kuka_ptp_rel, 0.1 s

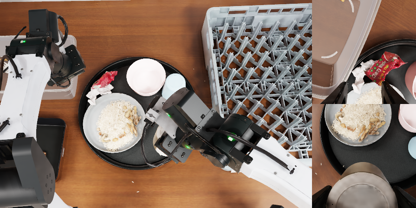R joints 48 78 69 -51 -3 -6, 219 11 194, 28 40 -87, 82 -58 0, 62. L joints 3 104 87 -54 5 -24, 414 260 146, 33 -8 -94, 40 -89 22, 35. Camera 24 43 888, 36 -1 -93, -2 -100 0

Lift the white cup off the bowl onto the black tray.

R: PTP_REL {A1 1.20, A2 -1.90, A3 -1.60, A4 -0.12, A5 0.14, A6 0.27}
R: GRIP(57.8)
L: PTP_REL {A1 -1.37, A2 -0.80, A3 -1.33, A4 1.20, A5 -0.38, A6 -0.97}
L: GRIP(35.6)
